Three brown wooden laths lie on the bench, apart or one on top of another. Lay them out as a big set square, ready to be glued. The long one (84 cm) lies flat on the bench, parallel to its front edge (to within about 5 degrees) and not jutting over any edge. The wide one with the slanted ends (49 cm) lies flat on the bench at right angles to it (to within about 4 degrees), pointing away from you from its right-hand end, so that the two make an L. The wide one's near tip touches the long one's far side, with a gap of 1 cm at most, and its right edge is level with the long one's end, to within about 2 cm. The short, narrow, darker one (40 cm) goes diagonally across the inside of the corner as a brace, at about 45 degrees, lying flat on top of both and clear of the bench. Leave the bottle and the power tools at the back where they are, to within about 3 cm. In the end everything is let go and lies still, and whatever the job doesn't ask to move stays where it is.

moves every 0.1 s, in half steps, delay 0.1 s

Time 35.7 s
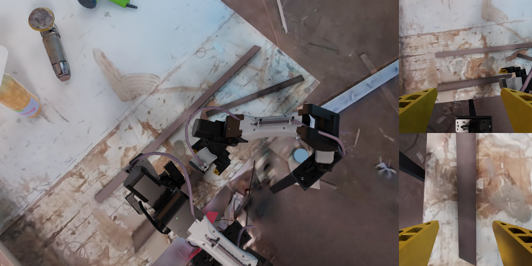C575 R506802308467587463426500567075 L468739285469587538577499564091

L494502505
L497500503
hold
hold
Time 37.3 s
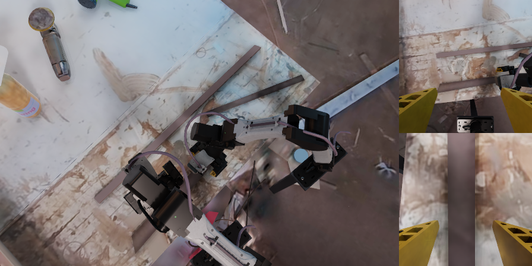C575 R504813308465586463426498567075 L467739285469587538577500564091

R516516503
R516516503
R516516503499500496460
R516514503499500496460
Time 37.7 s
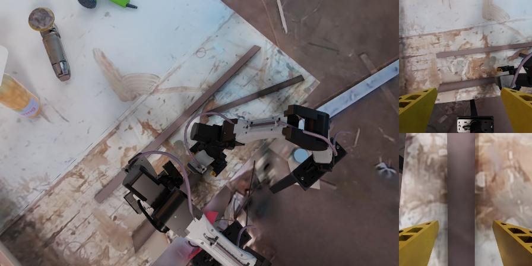C575 R504813308465586463425498567064 L467739285469587538577500564091

R514510502499500496460
R510508501499500496462
R510508501499500496463
R511508499499500496463
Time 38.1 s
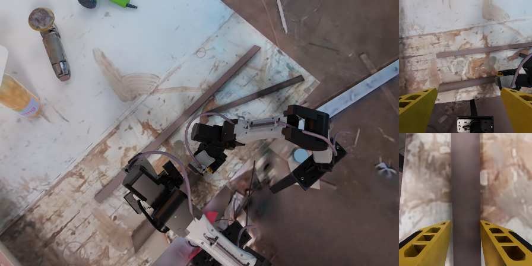C575 R504814308466586463425499566038 L467739285469587538577500564091

R509508498
R509494498500500500490
R509482498501500504490
R509458498
R504436501
R493420504501502502490
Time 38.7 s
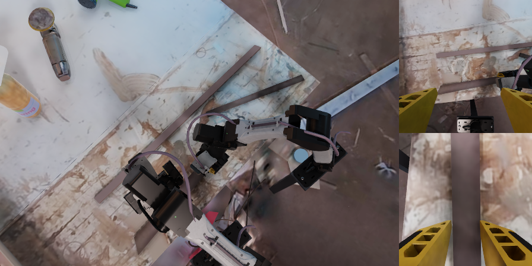C575 R507814307468587462425501566038 L467739285469587538577500564091

R477408508504502507490
R461416512506502514490
R457428512506502521490
R455434512506502523490
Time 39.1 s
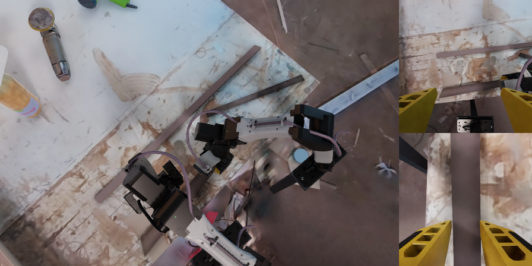C575 R511810306476589461425509566038 L467739285469587538577500564091

R455434512506502523490
R455434510506502523490
R455434510506502523490
R464444508505502520490
R477464506501502511490
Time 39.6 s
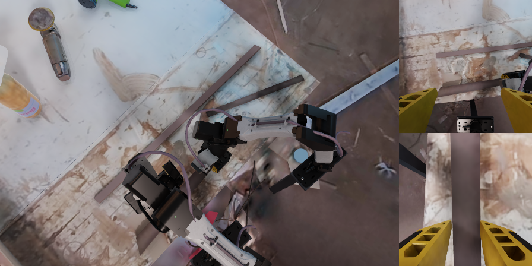C575 R508805307471588462425503566038 L467739285469587538577500564091

R491488504
hold
R502504501
R502504501
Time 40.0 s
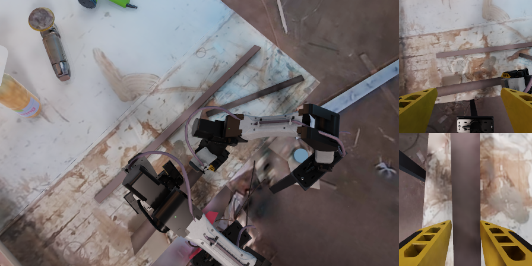C575 R506801308467587463425500566038 L467739285469587538577500564091

R502504499
R500504500
R500504500
R500504500
R500504500
R500504500
R500504500
R510500509500510500490
R522496519500518500490
R543490540500534500490
R563484554501548498490
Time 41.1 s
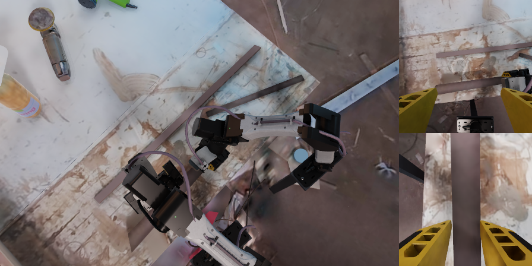C575 R506801309465587464428500570038 L467739285469587538577500564091

R573486565501560498490
R576492568501566498490
R581506572499570496490
R583514572499572496490
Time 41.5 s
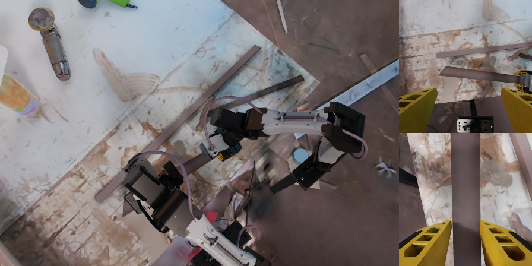C575 R516798319455586476451499587038 L467739285469587538577500564091

R585518573499572496490
R585520573497572495490
R584520577499572496490
R583520579499572496490
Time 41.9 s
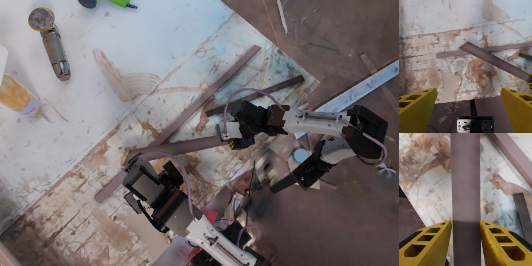C575 R528799330449586493486500599038 L467739285469587538577500564091

R579520592501572496490
R574520605501570496490
R561520620501566496490
R553520626501558496490
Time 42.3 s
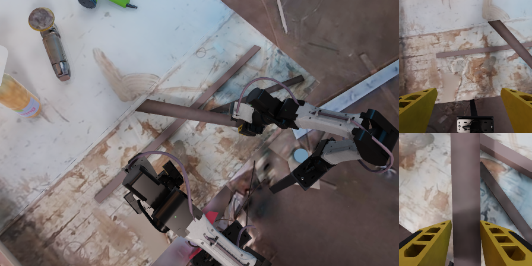C575 R538799346450586511523501597038 L467739285469587538577500564091

R535520631502548494490
R515514636502538494490
R492498641504528499490
R484494641506520500490
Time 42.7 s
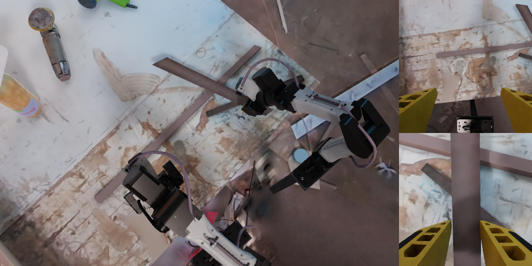C575 R543802367456587522548502587038 L467739285469587538577500564091

R480498638506514500490
R478500633504512499490
R479502629503510497490
R477502629502508499490
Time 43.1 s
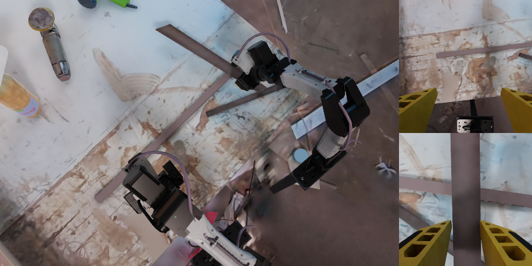C575 R539801391459587528559502581038 L467739285469587538577500564091

R476502631504508499490
R478504631504508499490
R479504629502508499490
R478506631502508499490
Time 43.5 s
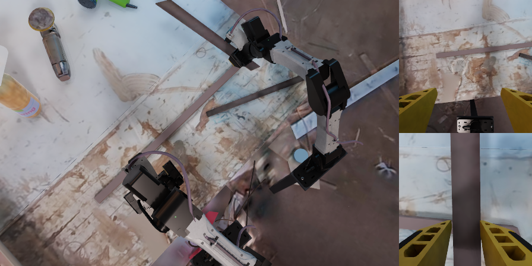C575 R534801414461587531564501577038 L467739285469587538577500564091

R478506633502510499490
R478506633504510499490
R480524617504510499490
R486540604504510499490
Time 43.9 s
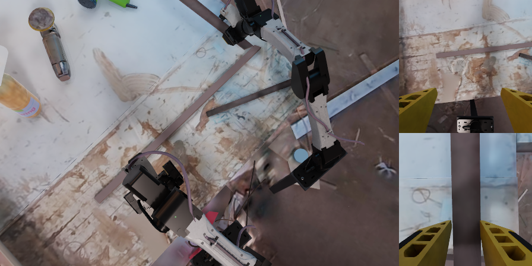C575 R529801436463587533568501573038 L467739285469587538577500564091

R496560563501508498490
R503572532501506496490
R512562508
R515550498
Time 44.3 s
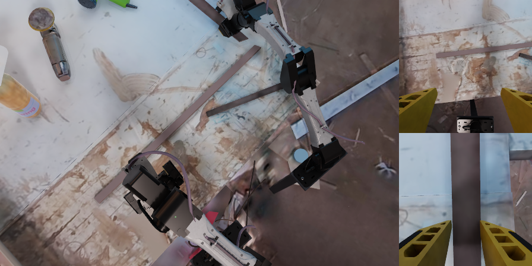C575 R527807446462586536570501571038 L467739285469587538577500564091

R526546483496502493490
R530524482497502495490
R532504482
R537504480
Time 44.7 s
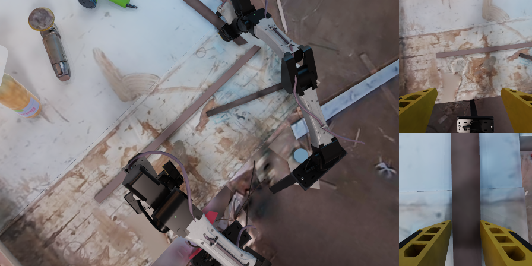C575 R528814445463586535570501571038 L467739285469587538577500564091

R532504484
R524504488
R519504491
R519504491
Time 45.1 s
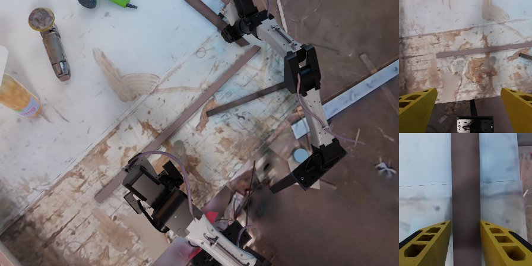C575 R530814443463586535571502571038 L467739285469587538577500564091

R519504491
R516504494
R511504497
R509504498
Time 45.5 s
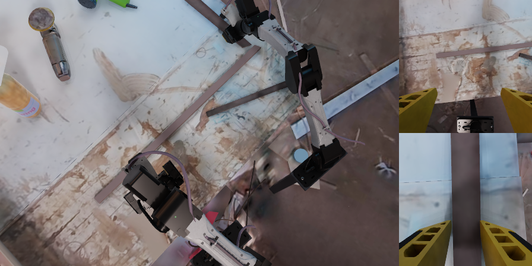C575 R531814442463586535571502571038 L467739285469587538577500564091

R504502499
R502502499
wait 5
R502502501501500498538
R502502501501502498538
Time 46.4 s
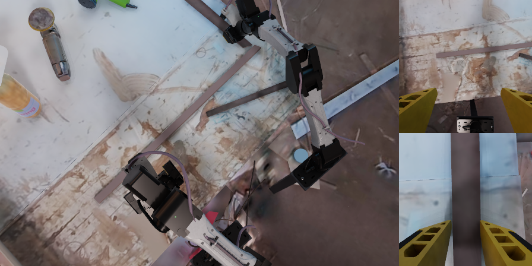C575 R532814442464586535570501571041 L467739285469587538577500564091

R500500500502500501530
R494494505
R493494504
R493494502
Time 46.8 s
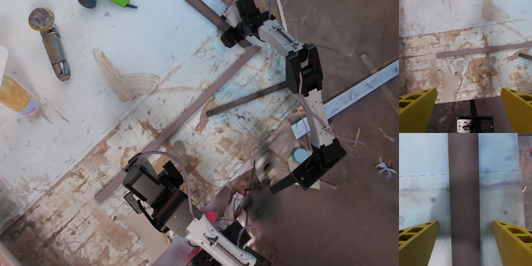C575 R533815442466587535571500571074 L467739285469587538577500564091

R495494503
R496478501503500503500
R496458501507500504500
R495432503507500504500
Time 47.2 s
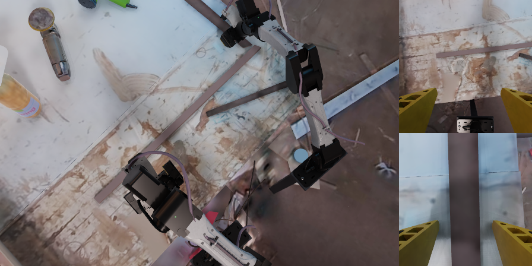C575 R533815442465587535571500571074 L467739285469587538577500564091

R494408505509500505500
R512406474506482502500
R525404451506466502500
R544432413501444498500
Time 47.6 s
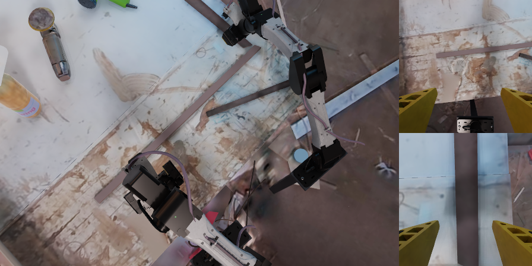C575 R535806439465587534569499573074 L467739285469587538577500564091

R555468389497430495500
R560502374494420492493
R558514367494414492493
R553508368498412493494
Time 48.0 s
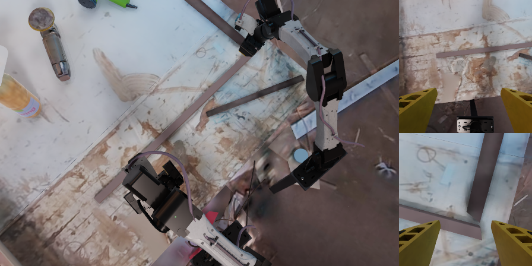C575 R547800421462590519545500589070 L467739285469587538577500564091

R552500371503410497500
R553498376505412497500
R555500376506412495500
R549504389506420495495
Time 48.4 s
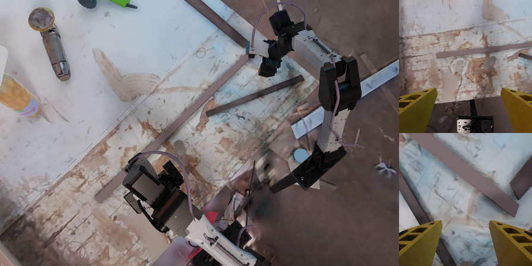C575 R559802399464593500505503600066 L467739285469587538577500564091

R543504402507426498495
R533504429506442500500
R528504446504454499500
R515504469504470499500
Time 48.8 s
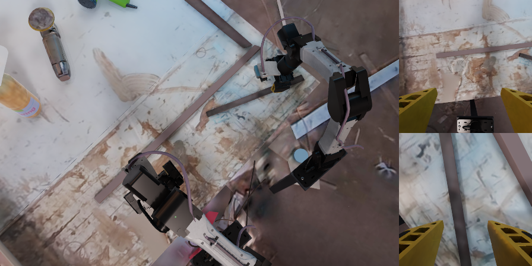C575 R566802384468594490473501596061 L467739285469587538577500564091

R509504484502482501500
R502502492500490500500
R502502494498494499500
R502502494
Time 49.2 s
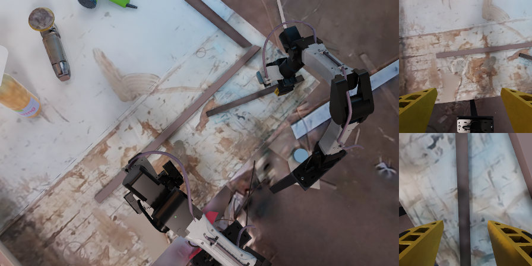C575 R567802382469594489464499593061 L467739285469587538577500564091

R500502494
R499502496
hold
hold
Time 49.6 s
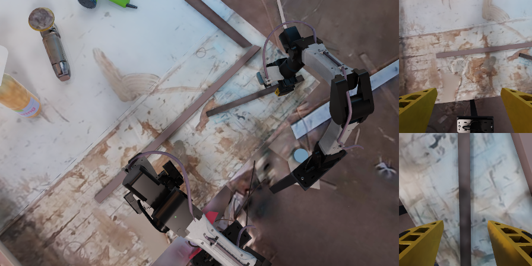C575 R568802381469594488463499593061 L467739285469587538577500564091

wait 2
R500520500
R499540502
R501560498
R504574495
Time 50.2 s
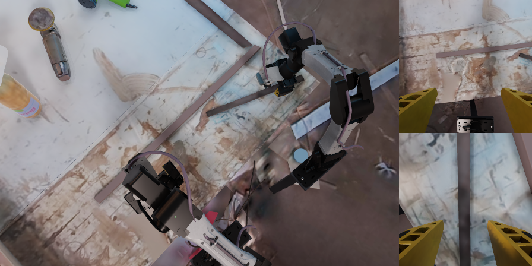C575 R567804382469594490462498593061 L467739285469587538577500564091

R505568491494500500500
R505556491494500500500
R504536495
R502524494
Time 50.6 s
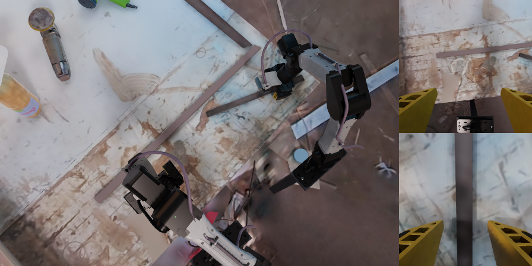C575 R568812381469594489462498593061 L467739285469587538577500564091

R501520496
R501518496
R501518496
R501518496
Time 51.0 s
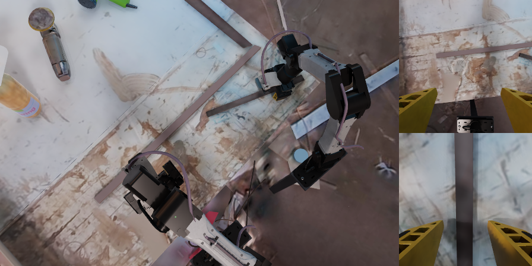C575 R568813381469594489462498592061 L467739285469587538577500564091

R499514496496502501460
R499506498498502501460
R498502499498502501460
R498500499498502499476
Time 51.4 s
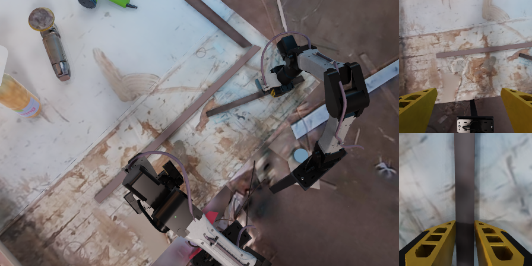C575 R568815381469594488462500593023 L467739285469587538577500564091

R498500499500500500477
R498500499500500500477
R498500499500500500477
R498488499504500501490
R498476499508500502490
R498452499508500502490
R498430499506500502490
R496416507506500502490
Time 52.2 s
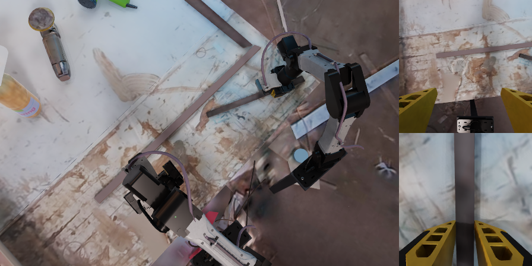C575 R569814379470594486462502593023 L467739285469587538577500564091

R491412522508500502490
R487430530512500503490
R488448526513500504490
R492462521513500504490
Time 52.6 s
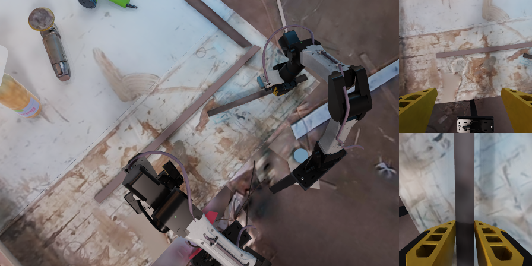C575 R569807379471594483462505592023 L467739285469587538577500564091

R492464519512500503490
R492464519512500503490
R492464519512500503490
R493468517512500503490
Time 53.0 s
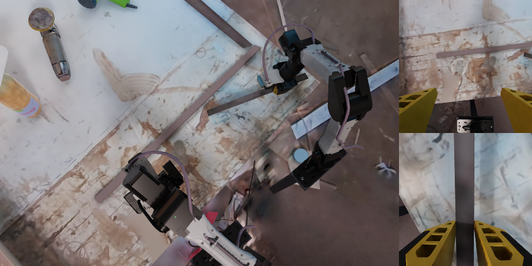C575 R569805379470594484462504593023 L467739285469587538577500564091

R495480509508500502490
R498492501
hold
hold
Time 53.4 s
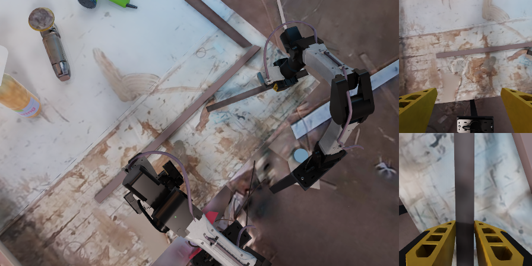C575 R568802381469594488463499593023 L467739285469587538577500564091

hold
R490498505500510500490
R481496509500520500490
R461490518499536502490
R445486525499550502490
R433484530499562502490
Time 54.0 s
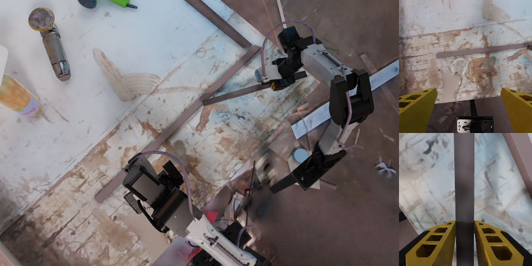C575 R565802382468594491473500596023 L467739285469587538577500564091

R428486531498572501490
R430492532496578499490
R436498533494582498490
R437506536493584496490
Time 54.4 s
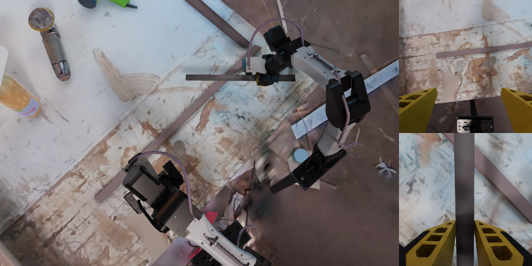C575 R552799387464593504504498600023 L467739285469587538577500564091

R441516537491586495490
R441526539491586495490
R443530538490586493490
R443528539492586493490
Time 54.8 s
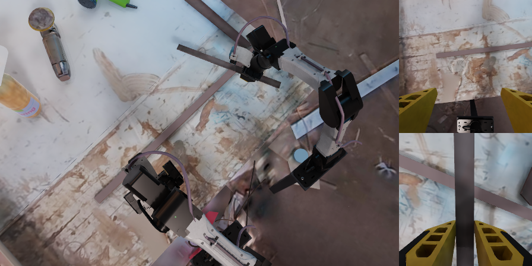C575 R540797392467593515541500591023 L467739285469587538577500564091

R441526543495586494490
R445528540495586494490
R446530541495586494490
R446532543498586493490
